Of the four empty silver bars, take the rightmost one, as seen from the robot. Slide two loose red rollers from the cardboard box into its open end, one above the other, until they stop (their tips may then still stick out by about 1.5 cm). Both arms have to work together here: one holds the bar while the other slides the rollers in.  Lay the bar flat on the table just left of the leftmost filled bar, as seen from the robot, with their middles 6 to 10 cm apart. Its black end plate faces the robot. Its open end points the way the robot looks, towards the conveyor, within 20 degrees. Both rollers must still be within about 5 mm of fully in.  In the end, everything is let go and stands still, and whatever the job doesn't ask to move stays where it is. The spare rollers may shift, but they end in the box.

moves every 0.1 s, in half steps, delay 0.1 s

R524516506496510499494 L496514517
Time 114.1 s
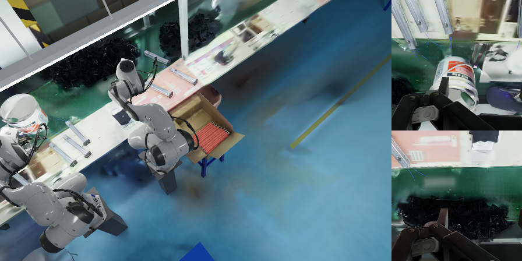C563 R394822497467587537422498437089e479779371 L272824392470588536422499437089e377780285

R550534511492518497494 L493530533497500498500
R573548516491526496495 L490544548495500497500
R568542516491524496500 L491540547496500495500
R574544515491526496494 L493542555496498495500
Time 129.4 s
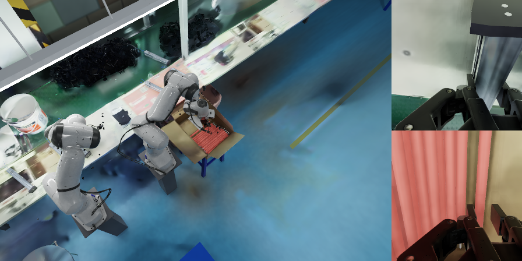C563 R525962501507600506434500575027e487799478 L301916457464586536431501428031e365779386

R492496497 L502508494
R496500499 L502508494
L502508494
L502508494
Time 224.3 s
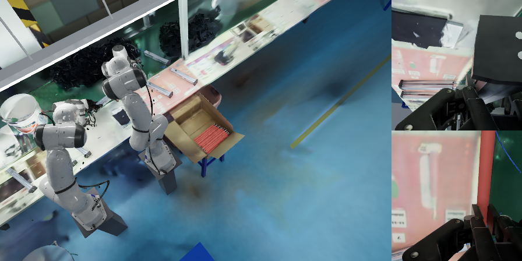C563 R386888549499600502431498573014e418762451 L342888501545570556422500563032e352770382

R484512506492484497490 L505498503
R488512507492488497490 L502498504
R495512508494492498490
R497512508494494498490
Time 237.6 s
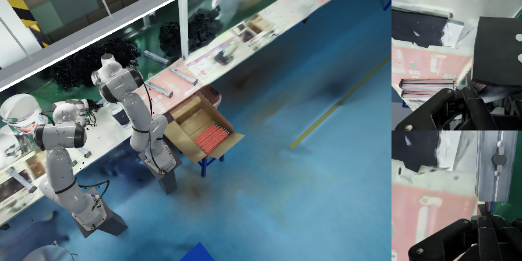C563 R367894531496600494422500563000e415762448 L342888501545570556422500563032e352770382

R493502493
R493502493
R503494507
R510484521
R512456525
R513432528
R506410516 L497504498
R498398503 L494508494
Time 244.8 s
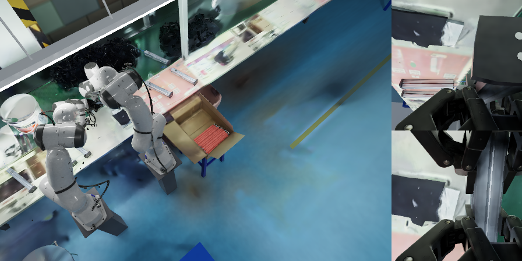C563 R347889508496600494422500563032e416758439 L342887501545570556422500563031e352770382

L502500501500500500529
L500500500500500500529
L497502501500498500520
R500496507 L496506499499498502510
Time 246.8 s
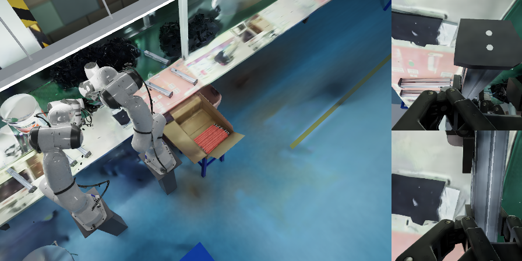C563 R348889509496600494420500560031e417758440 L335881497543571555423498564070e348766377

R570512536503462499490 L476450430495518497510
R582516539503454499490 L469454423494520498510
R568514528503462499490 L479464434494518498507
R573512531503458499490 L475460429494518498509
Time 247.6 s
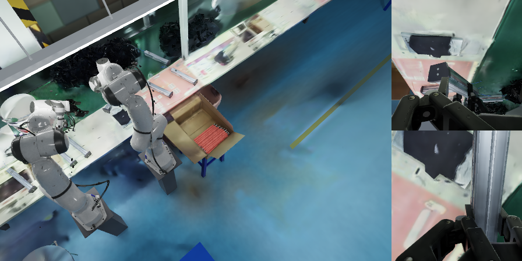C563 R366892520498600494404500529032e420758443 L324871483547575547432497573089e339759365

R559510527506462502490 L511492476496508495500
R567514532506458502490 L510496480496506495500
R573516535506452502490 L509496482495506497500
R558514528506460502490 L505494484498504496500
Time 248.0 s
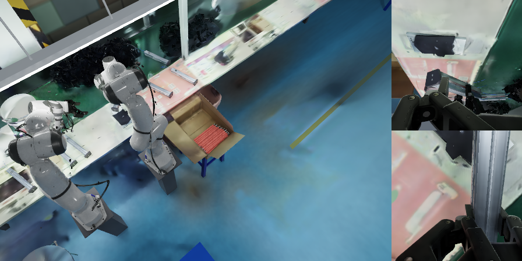C563 R375893524499600494400500510032e422758444 L325871481549575545434499575089e338758363

R566520534506458502490 L502494489
R570524539508454503490 L500494493
R559522534506460502490 L499498497
R569526538506458502490
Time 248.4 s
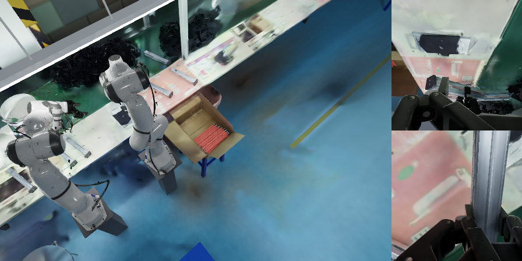C563 R383894529499600495400499493032e423758445 L325870480551574544434500575089e337757362

R571528541506454502490
R558526535506460502490
R563530539506458502490
R568532542508454503490
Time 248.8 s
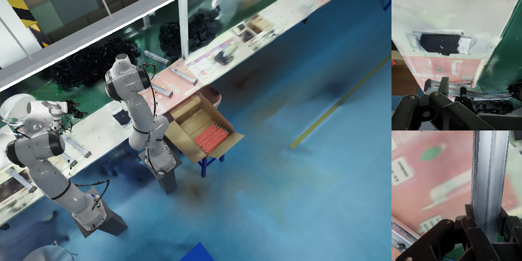C563 R394896534500600496404499473032e424759448 L325870479551574544434500575089e337757362

R554528538506462502490
R558528540506462502490
R553528539506462502490
R550526540508462503490
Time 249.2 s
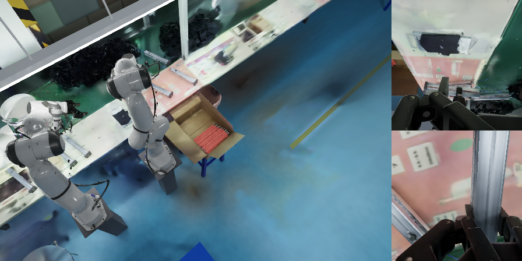C563 R402899538501600497409499458032e425760451 L325870479551574544434500575089e337757362

R536522533506472502490
R530520531505476503490
R524518530505478503490
R522518529505478503490
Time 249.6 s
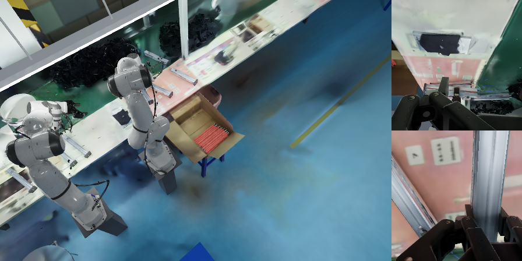C563 R409901541501600498416499446032e425761453 L325870479551574544434500575089e337757362

R520518528506480502490
R517518525506482502490
R515516524505484503490
R514516523505484503490
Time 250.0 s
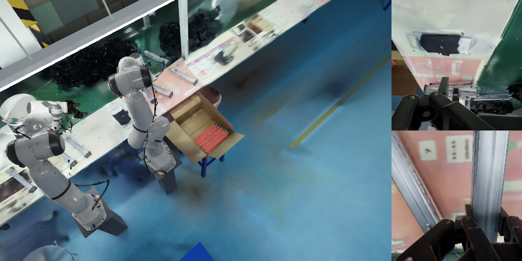C563 R412902543501600498420499439032e425762455 L325870479551574544434500575089e337757362

R515514524505484503490
R512514522506486502490
R507512519506490502490 L498498503
R502512516505492503490 L498498503
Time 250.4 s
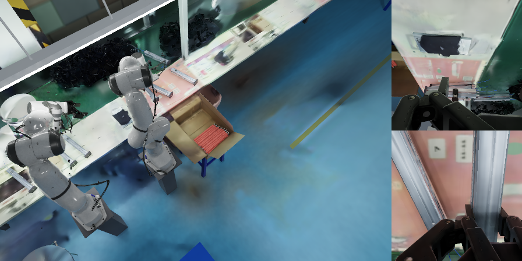C563 R414903545501600498423499436032e426762456 L325870479551574544435500576089e337757362

R500512512503494502490 L498498503
R500510512503494502490 L498498503
R500510512503496502490 L498498503
R500508512 L498498503
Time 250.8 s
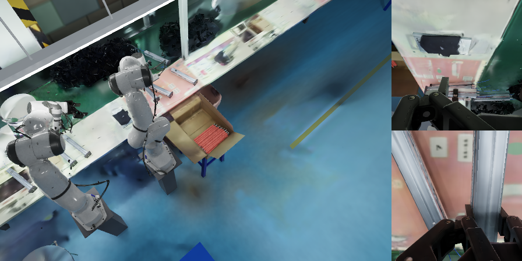C563 R414903545500600499424499435032e426762456 L325870479551574544435500576089e337757362

R500506507
R499504504
hold
hold
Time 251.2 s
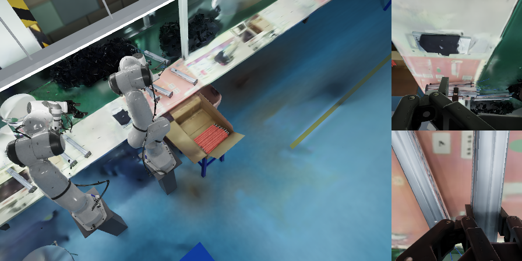C563 R414904546500600500425500434032e425763458 L325870480551574544434500575089e337757362

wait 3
R502512501
R505524503
R505536503
R505542503
R502544504
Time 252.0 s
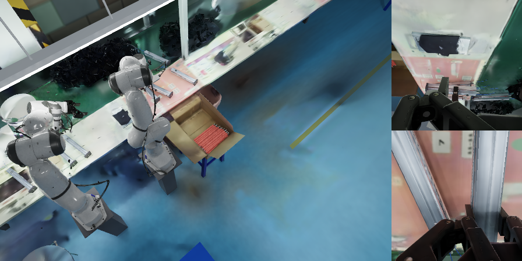C563 R415907547499600500425499434031e424764459 L325870480551574544434500575089e337758362

R501544503
R499538504
R501534503
R501528503
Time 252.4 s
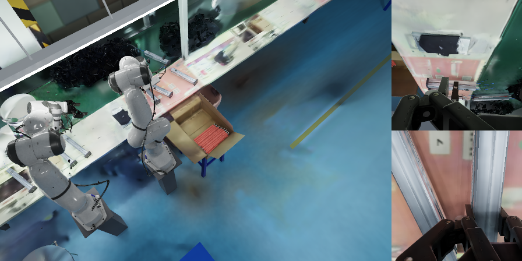C563 R415913546499600500425499434031e423767463 L325870480551574544434500575089e337758362

R501522503
R501518503
R501514503
R501512503
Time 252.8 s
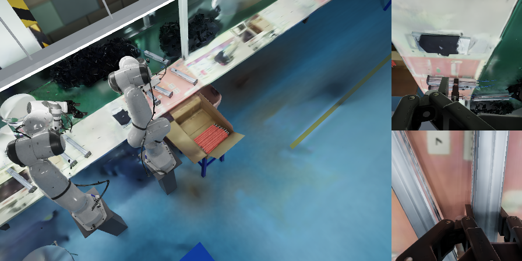C563 R415916547499600500425499434031e422768465 L325870480551574544434500575089e337758362

R501510503
R499508502
R499508502
R499508502
R502508501
R502506501503498499518
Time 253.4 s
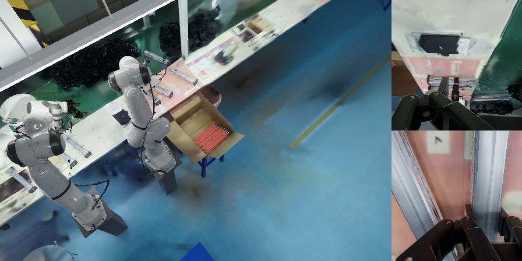C563 R415917547499600500425499434031e422769466 L325870480551574544434500575089e337758362

R502506501501498498518
R500504500500498500518
R502504497500500500512
R501484496
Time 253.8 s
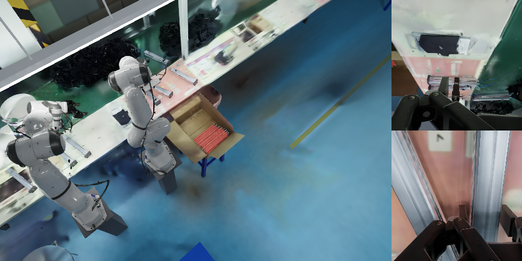C563 R414917548499600501425500434050e422769466 L325870480551574544434500575089e337758362

R502466494
R502438494
R504416491
R505388484497500498508
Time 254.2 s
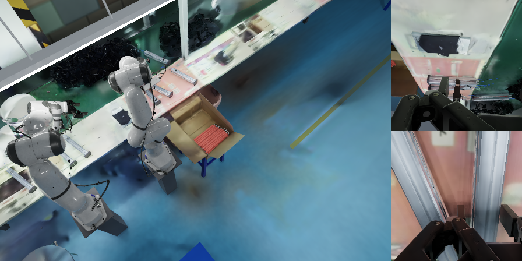C563 R414913549498600502425500434050e423768464 L325870480551574544434500575089e337758362

R504366479495502497508
R502352475495502497518
R501346472495502497512
R502390471495504497509
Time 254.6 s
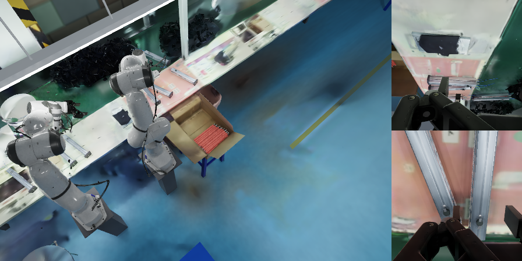C563 R414895551498600503426500433065e428761455 L325870480551574544434500575089e337758362

R505436470495504497500
R507478471494504494500
R509502472493504493500
R507510474493504493500
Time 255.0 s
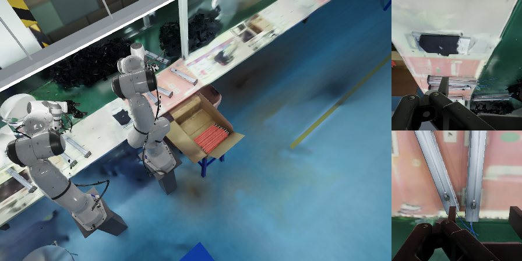C563 R414883550497600503426499433070e432757447 L325870480551574544434500575089e337758362

R508508477494504494500
R508506481496502495500
R506502487
R503500492
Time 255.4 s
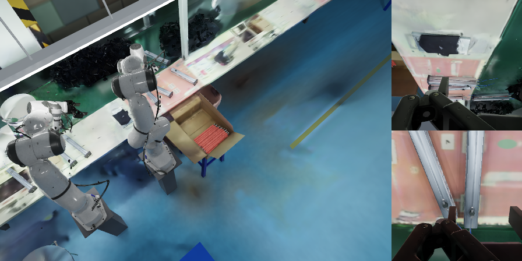C563 R414885548499600501425500434070e432757447 L325870480551574544434500575089e337758362

R501496496
R498496499
R500494500
R500496500
hold
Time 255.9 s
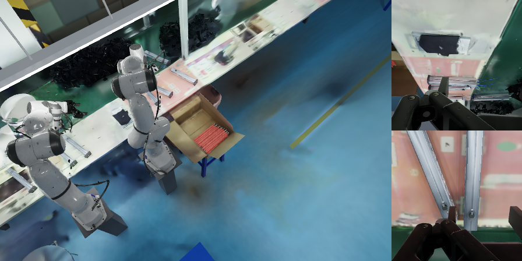C563 R415885547500600500425500434070e432757447 L325870480551574544434500575089e337758362

hold
hold
hold
hold
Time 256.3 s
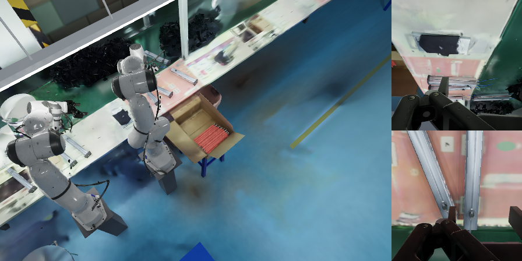C563 R415884547500600500425500434070e432757447 L325870480551574544434500575089e337758362

hold
hold
hold
hold
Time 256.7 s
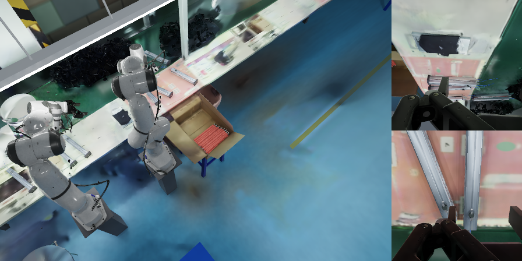C563 R415884547500600500425500434070e432757447 L325870480551574544434500575089e337758362

hold
hold
hold
hold
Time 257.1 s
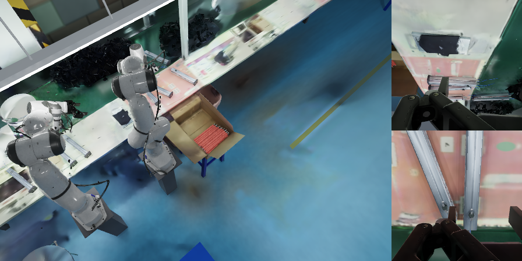C563 R415884547500600500425500434070e432757447 L325870480551574544434500575089e337758362

hold
hold
hold
hold
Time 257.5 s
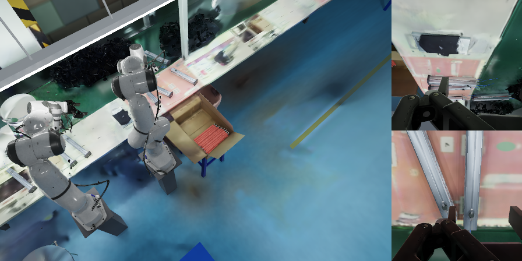C563 R415884547500600500425500434070e432757447 L325870480551574544434500575089e337758362

done
